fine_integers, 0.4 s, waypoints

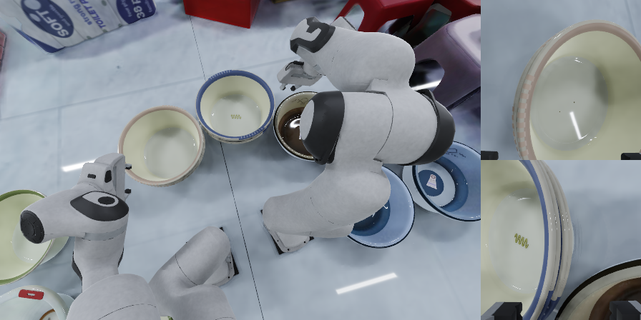R 480 -386 230, 3 49 -87, -3 -87 -49, 53. L 324 305 292, 42 -26 -87, 73 -47 49, 77. Camera 75 -2 926, 26 -10 -96, -38 -93 0
48014,-38623,23009,-26271,552,-247,5251,32439,30534,29197,23392,12868,3407,7684

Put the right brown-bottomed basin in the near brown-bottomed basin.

46216,-48752,22017,-25577,-5745,1473,5275,32446,30519,29193,23392,12873,3401,7691
